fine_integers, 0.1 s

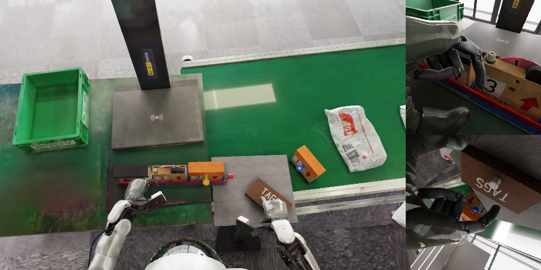R 287 -281 96, 3 -8 -100, 99 12 2, 89, tips 23 95 128, 21 198 117, 2 108 56, -15 114 66, -36 110 60. L 397 158 120, 20 -59 -79, -96 4 -27, 23, tips 21 -115 121, 23 -147 125, 2 -109 60, -15 -115 69, -37 -114 64. Camera 73 -34 1300, 43 -1 -90, -3 -100 -1
28729,-28135,9559,20292,22962,-610,8911,2309,9459,12757,2116,19783,11670,185,10760,5624,-1486,11431,6565,-3603,10988,6037,39742,15827,12048,18152,-20681,8794,2311,2082,-11510,12097,2265,-14711,12454,172,-10906,6021,-1483,-11490,6865,-3693,-11426,6436

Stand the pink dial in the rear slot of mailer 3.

28721,-28140,9548,20293,22950,-596,9068,2302,9534,12729,2120,19716,11702,184,10761,5624,-1486,11431,6565,-3603,10988,6037,39272,16075,11464,18194,-20598,8964,2700,2082,-11558,12057,2265,-14676,12443,171,-10908,6014,-1483,-11490,6865,-3693,-11426,6436
